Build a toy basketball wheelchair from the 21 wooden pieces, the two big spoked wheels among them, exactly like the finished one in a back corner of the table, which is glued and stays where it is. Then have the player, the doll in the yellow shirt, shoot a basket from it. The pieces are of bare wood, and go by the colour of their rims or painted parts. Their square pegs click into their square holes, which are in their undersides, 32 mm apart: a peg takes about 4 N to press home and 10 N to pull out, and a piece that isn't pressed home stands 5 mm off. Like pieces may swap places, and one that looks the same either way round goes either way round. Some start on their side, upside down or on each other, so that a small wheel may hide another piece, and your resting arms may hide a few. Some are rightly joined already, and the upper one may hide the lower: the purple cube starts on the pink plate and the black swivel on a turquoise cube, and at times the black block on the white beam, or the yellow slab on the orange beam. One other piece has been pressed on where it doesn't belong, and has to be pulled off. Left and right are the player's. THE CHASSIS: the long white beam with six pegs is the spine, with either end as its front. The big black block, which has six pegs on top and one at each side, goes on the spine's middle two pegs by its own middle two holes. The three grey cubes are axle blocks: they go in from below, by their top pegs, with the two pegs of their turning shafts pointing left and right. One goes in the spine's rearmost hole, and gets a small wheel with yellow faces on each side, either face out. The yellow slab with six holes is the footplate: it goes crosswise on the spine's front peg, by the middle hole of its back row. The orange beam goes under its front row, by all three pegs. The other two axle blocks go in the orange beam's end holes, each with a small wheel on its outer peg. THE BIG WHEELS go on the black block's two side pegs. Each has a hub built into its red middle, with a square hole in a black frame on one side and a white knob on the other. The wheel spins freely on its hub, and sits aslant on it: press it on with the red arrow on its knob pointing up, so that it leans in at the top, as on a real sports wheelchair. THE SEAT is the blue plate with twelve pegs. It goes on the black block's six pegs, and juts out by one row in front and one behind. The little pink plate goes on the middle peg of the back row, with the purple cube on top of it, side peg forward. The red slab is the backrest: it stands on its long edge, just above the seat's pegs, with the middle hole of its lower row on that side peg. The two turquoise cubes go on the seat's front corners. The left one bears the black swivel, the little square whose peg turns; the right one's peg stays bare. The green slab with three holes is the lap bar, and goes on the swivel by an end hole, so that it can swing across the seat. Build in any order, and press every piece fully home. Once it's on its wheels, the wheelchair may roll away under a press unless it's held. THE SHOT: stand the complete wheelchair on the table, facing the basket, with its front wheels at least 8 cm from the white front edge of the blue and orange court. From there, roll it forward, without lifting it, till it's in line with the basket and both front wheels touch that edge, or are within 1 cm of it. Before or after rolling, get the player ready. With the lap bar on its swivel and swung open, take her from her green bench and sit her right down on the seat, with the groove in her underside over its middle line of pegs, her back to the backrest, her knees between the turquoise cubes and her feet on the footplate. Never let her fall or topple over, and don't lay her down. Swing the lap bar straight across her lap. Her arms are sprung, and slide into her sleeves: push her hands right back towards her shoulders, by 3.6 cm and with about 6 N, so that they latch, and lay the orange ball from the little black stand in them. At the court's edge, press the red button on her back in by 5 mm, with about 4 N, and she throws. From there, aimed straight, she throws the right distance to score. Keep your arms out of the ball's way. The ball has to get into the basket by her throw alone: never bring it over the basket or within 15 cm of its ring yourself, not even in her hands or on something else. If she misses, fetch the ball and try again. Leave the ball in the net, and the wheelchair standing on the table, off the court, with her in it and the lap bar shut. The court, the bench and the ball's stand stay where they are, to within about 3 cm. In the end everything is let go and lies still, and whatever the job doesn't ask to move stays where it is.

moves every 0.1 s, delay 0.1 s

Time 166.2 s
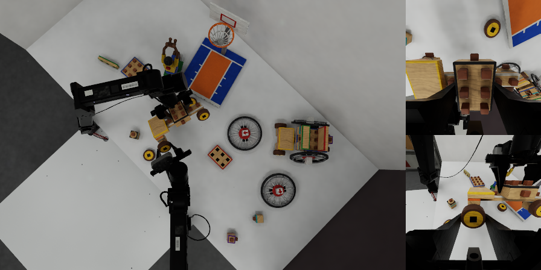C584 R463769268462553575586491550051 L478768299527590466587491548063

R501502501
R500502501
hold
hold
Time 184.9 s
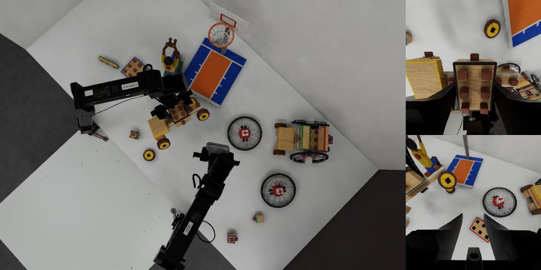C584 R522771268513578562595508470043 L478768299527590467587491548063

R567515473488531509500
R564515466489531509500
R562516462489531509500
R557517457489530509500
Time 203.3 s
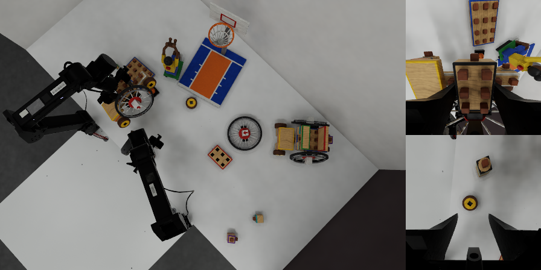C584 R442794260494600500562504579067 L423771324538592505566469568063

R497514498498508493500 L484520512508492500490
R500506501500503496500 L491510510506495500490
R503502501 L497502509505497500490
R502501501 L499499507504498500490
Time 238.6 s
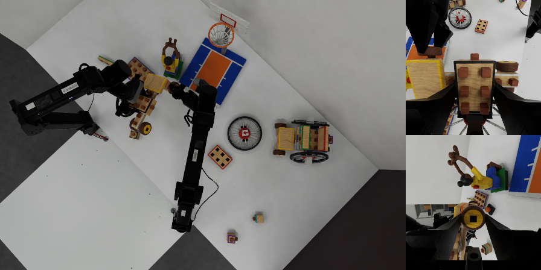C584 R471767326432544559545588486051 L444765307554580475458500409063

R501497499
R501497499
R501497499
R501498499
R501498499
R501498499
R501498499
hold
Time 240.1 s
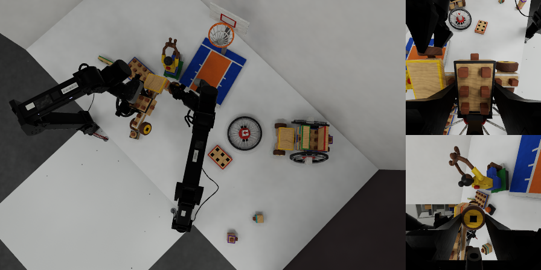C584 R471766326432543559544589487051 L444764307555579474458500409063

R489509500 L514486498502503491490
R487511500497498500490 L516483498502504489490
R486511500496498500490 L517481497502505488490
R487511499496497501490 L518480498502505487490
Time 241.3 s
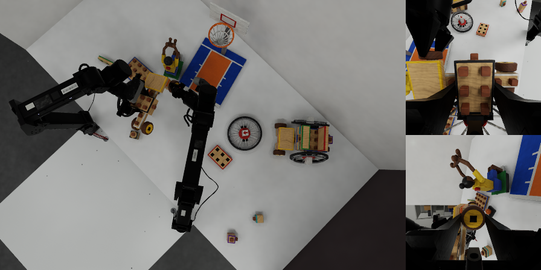C584 R471766327433543560546588487051 L445763307557578475459501409063

R481517495495493504490 L521476495503508484490
R481516494497494506490 L521476494503509484490
R481515494497497505490 L521475494503509484490
R482514495497500503490 L522475495503509483490
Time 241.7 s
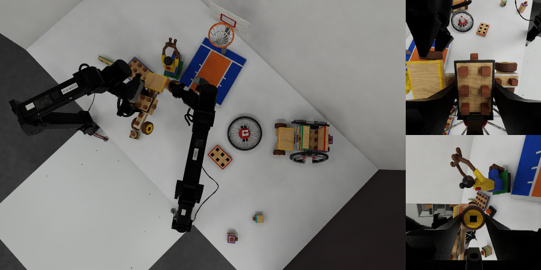C584 R471767327431540560543590489051 L445763307556579475459500409063

R482513496496500499490 L522474495504509483490
R482513497495499497490 L522474495503508483490
R482514497493497496490 L522475495503508483490
R482514496492494497490 L522474495503508483490
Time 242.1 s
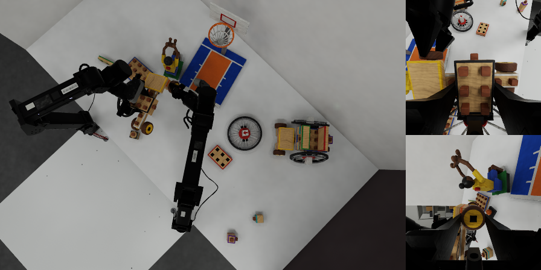C584 R471766327434542562544589487051 L445763307557579475459501409063

R482516496494494499490 L522475495503508483490
R481517494496494502490 L521476494502509484490
R481517494496495503490 L521476494503509484490
R481515494495495502490 L521475494503509484490
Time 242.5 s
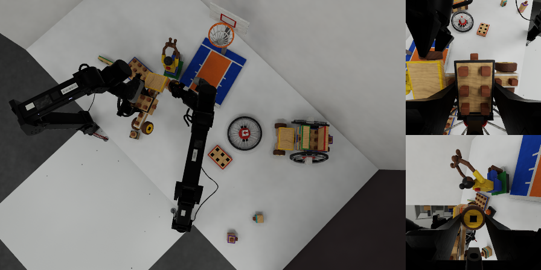C584 R471766327433542561545589488051 L445763307556579475459500409063

R482514495495496502490 L522474495503509483490
R482514495495496502490 L522474495503509483490
R482514495495496502490 L522475494503509483490
R482514494495495501490 L522474494503509483490
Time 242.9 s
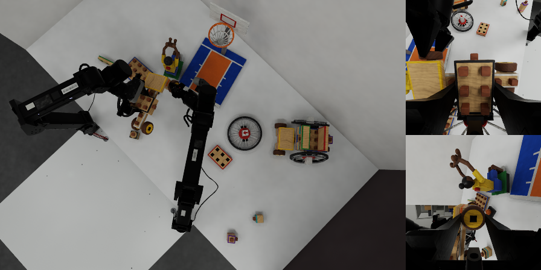C584 R471767327433542561545589488051 L445763307556579475460500409063

R482514494495495501490 L522474495503509483490
R482514494495495501490 L522474494503509483490
R493505494497497501490 L507490497502505493490
R504497493498499501490 L492506500500501503490
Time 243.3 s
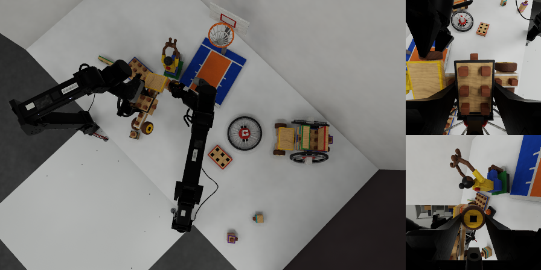C584 R471766327433542561545589488051 L445763307556579475459500409063

R502498494 L493505500
R501501497 L495504502
L496505503502499503490
L496505503502499503490
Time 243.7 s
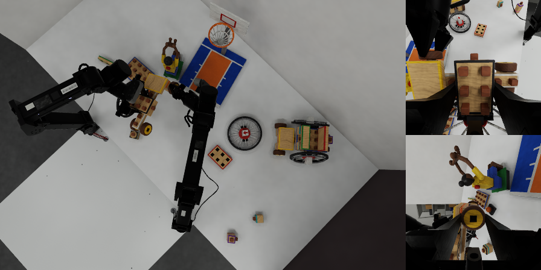C584 R471766326431542559543589486051 L445763306556578473457500410063

L496505503502499503490
L496505503502498503490
L497504503501498503490
L497504503501498503490
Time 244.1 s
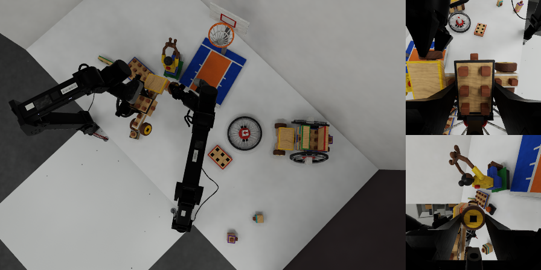C584 R471766325431543559544589486051 L444763306556578473456500410063

L497504503501498502490
L497503503
L498503503
L498503503
L498503503
L498502502
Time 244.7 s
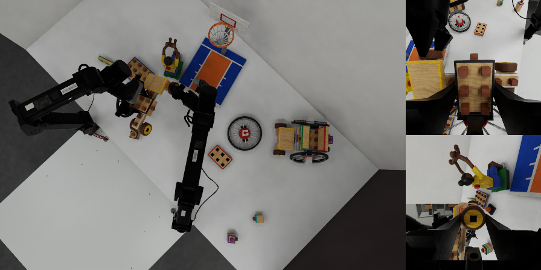C584 R471766326431543559544589486051 L444763306556579473456501410063

L498502502
L499501502
L499501501
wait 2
R500499500500500500514
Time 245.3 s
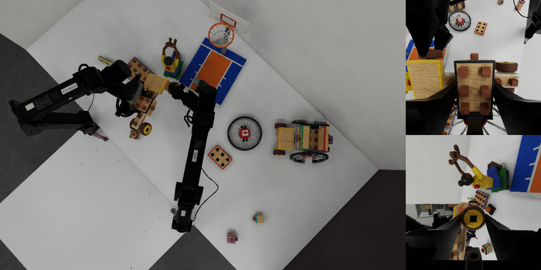C584 R471766326432543559544589486051 L444764307556579474457501410063

R500499500500500500514
R501499500500500500511
R500499502 L504495488495505497490
R499498502 L506493487495506496490
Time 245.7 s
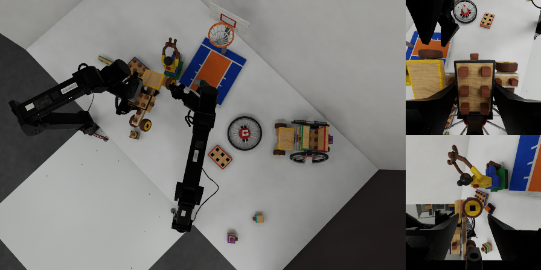C584 R471767325431543558543589485064 L443766310553582480461502408063

R499498502 L504494490496504496490
R499499502 L503495494498503497490
R505497497 L503496497
R511494492 L502498499
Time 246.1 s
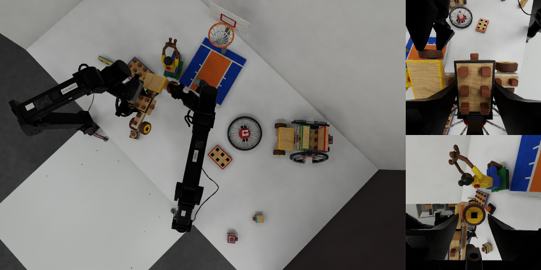C584 R471766325431543559544589486064 L443765308554580476458500409063

R522493486498502499500
R529495483496504498500
R540512486487513494500
R550525492480521490500
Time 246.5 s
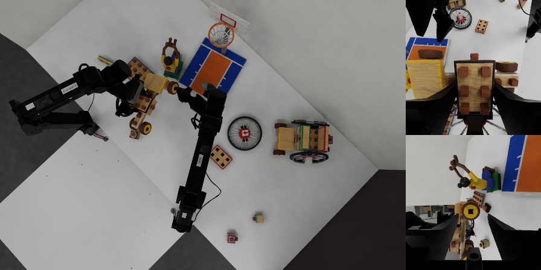C584 R482765320437548561546586478064 L444764307554580475458501409063

R559536489475526488490
R562541484472528487490
R564540475471529486488
R563536469471529486493
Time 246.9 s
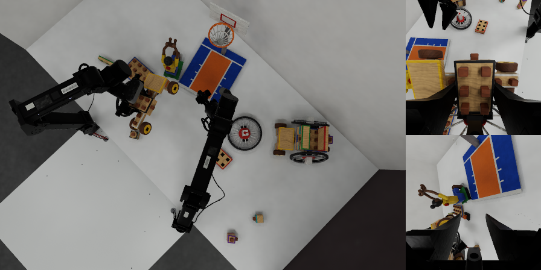C584 R505777316470576557546564438051 L444764307555580475458501409063

R563529461472528485490
R563526454472527484492
R560519447472526483500
R558515443471526482500
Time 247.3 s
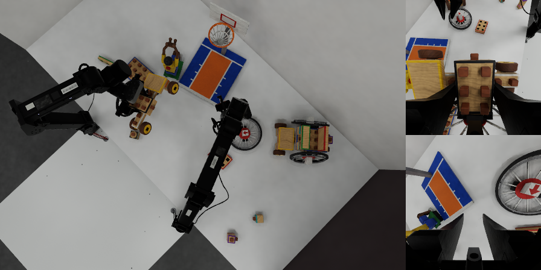C584 R525785303499593537533535412041 L444764307555580475458501409063

R548512448475521484500
R540512454479517486500
R523509472488510492500
R511508486494505496500
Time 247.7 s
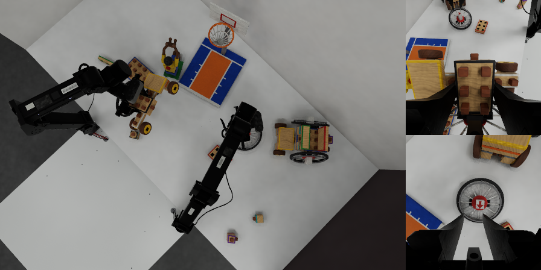C584 R543789286524597507514503401041 L444764307555580475458501409063

R503505493497503499500
R502502495498502499500
R502501495498502499500
R502502495498502499500
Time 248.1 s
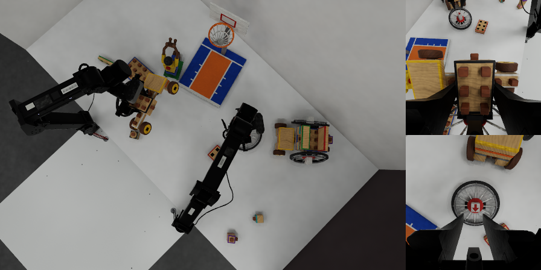C584 R543790286524597506513502401041 L444764307555580475458501409063

R502502495498502499500
R502501495498502499500
R501500496
R500500497
hold
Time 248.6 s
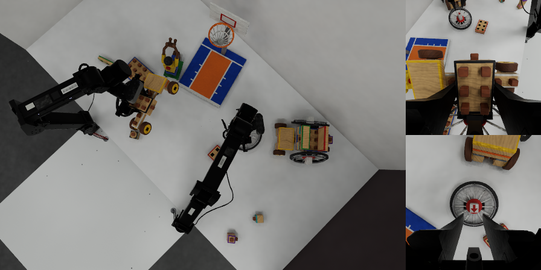C584 R544790285525597504512501401041 L444764307555580475458501409063

hold
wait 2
R504515500
R508529501499502500500
R509529503
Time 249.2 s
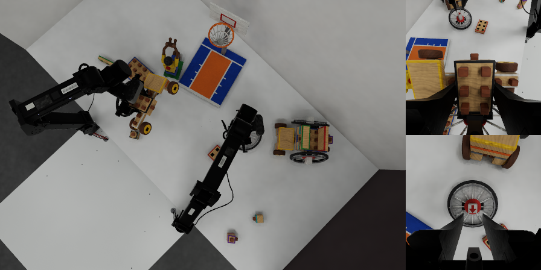C584 R544793284525597503511500401041 L444764307555580475458501409063

R507522504
R505514504
R504511503
R502507502
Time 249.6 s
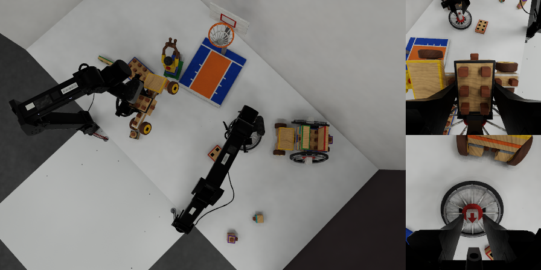C584 R547801284526597502509500400041 L444764307555580475458501409063

R501504502
R501503502
R500503502
R500502501
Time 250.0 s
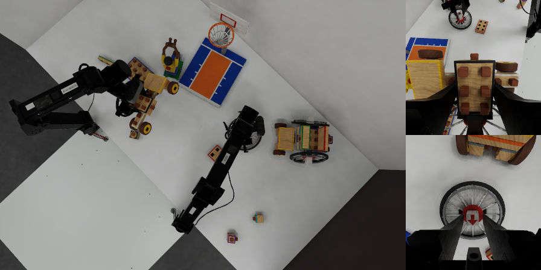C584 R547802285526597502509500400041 L444764307555580475458501409063

hold
hold
hold
R500500500500500500460
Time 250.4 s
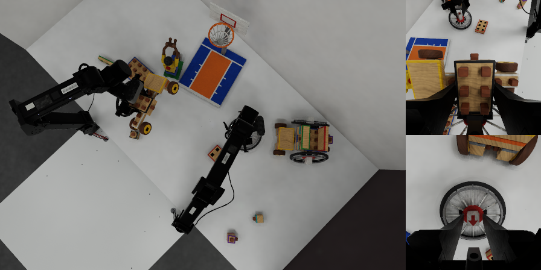C584 R547802285526597502510500400041 L444764307555580475458501409063

R500500500500500500460
R500500500500500501476
R500500500500500501477
R500500500500500500477
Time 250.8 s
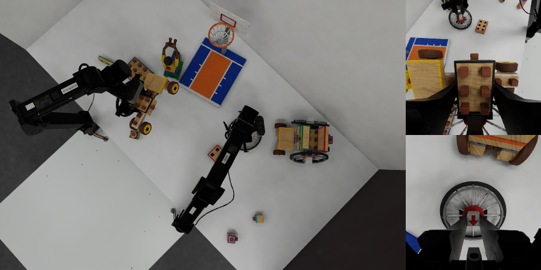C584 R547802285525597502510500400024 L444764307555580475458501409063

R500500500500500500477
R499493501 L500502501503500499490
R497485502501500501490 L500504501506500498490
R481477510507502505490 L500508504512499496490
R465473519513505510490 L500511508516498495490
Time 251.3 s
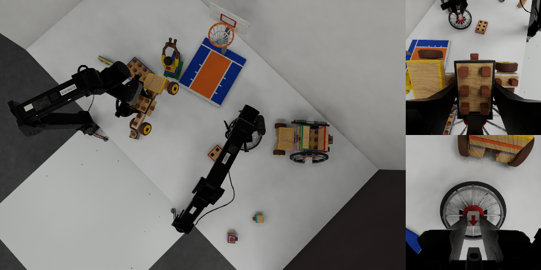C584 R546800285524597503509501400024 L444765307556580478457505410063

R446470528518508516490 L501508509514497495490
R437469530521510521490 L503504508510497496490
R431468526519510524490 L503502506506498498490
R431467524517510525490 L502501505503498499490
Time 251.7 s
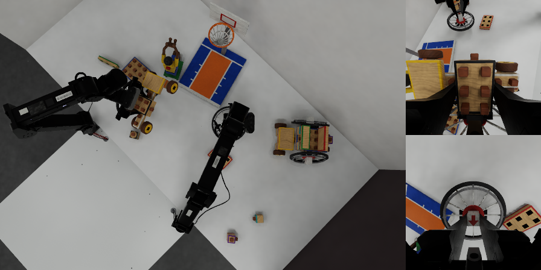C584 R526790295505597522498522402024 L443767308560579488458519411063

R431465519514509527490 L501501505502498500490
R431464514513508528490 L501501505502498500490
R431461507510506529490 L501501505
R431458505508505529490 L501501504
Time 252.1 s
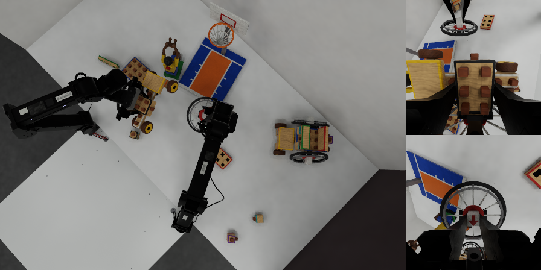C584 R497776301473588540477534409024 L443767308561579490459520411063

R432456498505503530490 L501501503
R433455493503502531490
R439459490501501528490
R444463490500499525490
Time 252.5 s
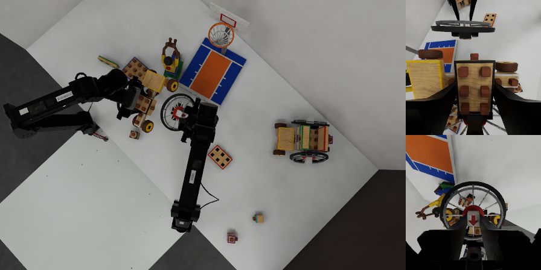C584 R476763299449574544464528411024 L444768309561579491460521411063

R462477495499499517490
R478488500500500509490
R491494501501501504490
R495494500
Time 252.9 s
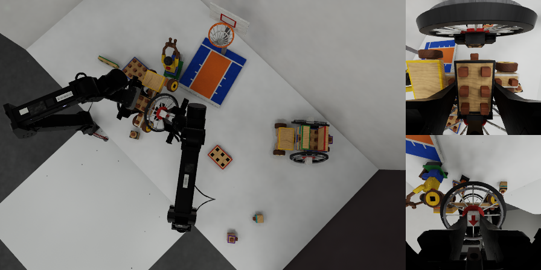C584 R463757298436564543460519411024 L444768309561579491460521411063

R498493499
R498493499
R497494499
R498495500
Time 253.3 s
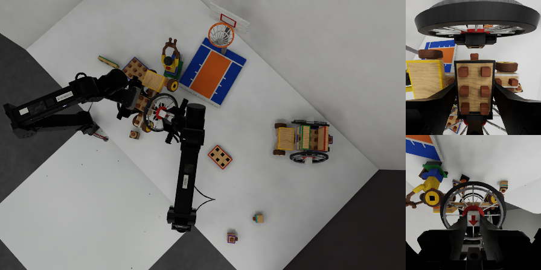C584 R463756298436563544459520411024 L444768309561579491460521411063

R498497500
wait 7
R499500501
R498500502499500499490
R497500502
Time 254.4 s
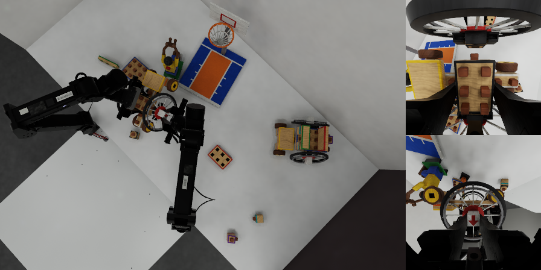C584 R462755298435562544460520411024 L444768309561579491460521411063

R498501502
R500503502
R500503503
R500503503
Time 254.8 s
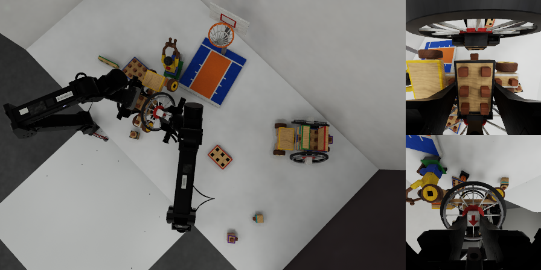C584 R461755299435562543460520411024 L444768309561579491460521411063

R500503502
R500503502
R500503503
R500504503
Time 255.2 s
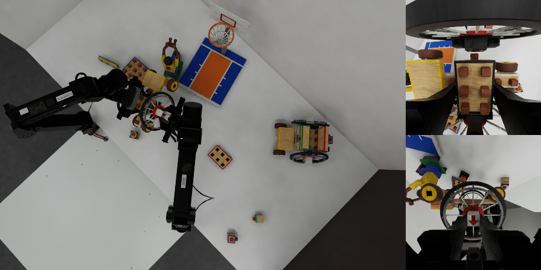C584 R460755299435563543460520411024 L444768309561579491460521411063

R500504503
R500504502
R500504502
R499504503
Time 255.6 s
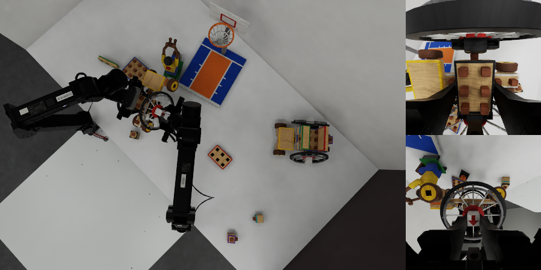C584 R460755299435563543460520411024 L444768309561579491460521411063

R499505503
R499504502
R499504501 L500499498
R500504501 L500499498
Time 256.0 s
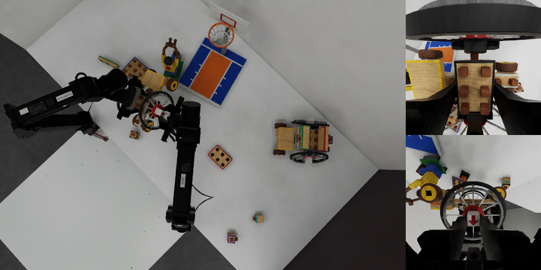C584 R459756300436563544460520411024 L443768310560579492460521411063

R500503501 L501499498
R500503501 L501499498
R500503501 L501499498
R500503501 L501499498
R500503501 L501499498
R500502501 L501499498
R500502501 L501498499
L501498499
R504500499 L502498498
R507498497 L502498498
R506499498 L501498499
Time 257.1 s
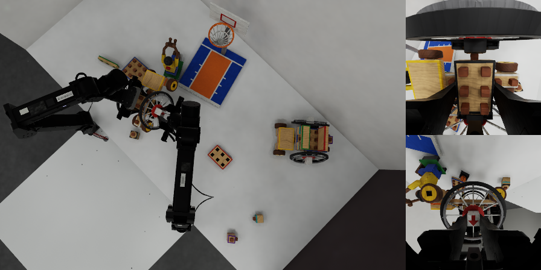C584 R460756300436564543459519411024 L444768309561579491460521411063

R503498499
R501499500
R500500501
R501501501
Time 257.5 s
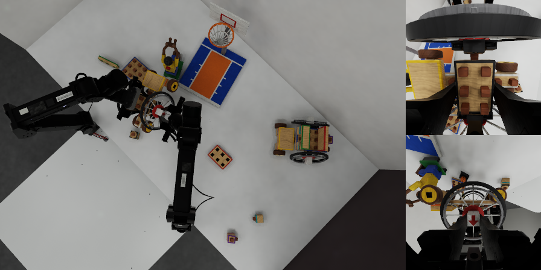C584 R460756300435563543460520411024 L444768309561579491460521411063

R502502501
R503501500 L499501502
R502501498 L499501502
R502499498 L499501502
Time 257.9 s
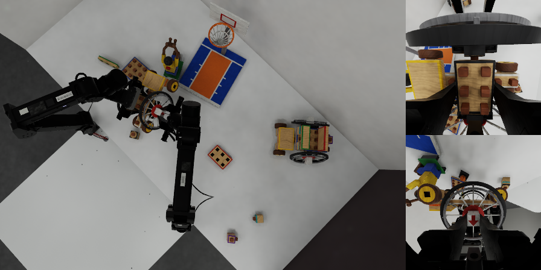C584 R459757300435562543460520410024 L444768309561579490459520411063

R502497498
R502496499
R503496500
R504498501
